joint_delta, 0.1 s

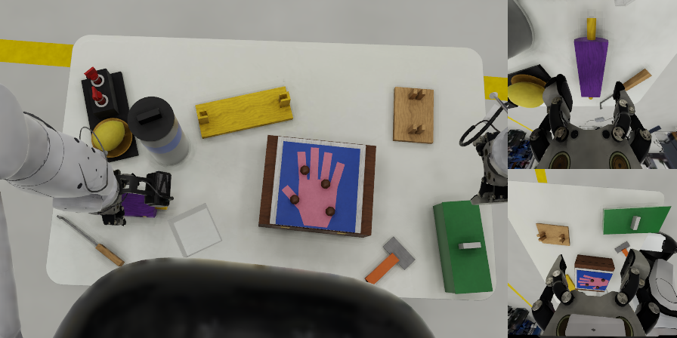R joints 26 -21 -40 -100 135 57 -46, 379 -413 214, 2 -11 -99, -99 -12 0, 105. L joints -21 -78 88 -104 8 0 -2, 289 281 67, -1 -3 -100, -100 -6 1, 77. Camera 170 -9 1092, 20 2 -98, 8 -100 0

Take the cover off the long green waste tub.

R525543440468439483556489 L464535516455474518499501
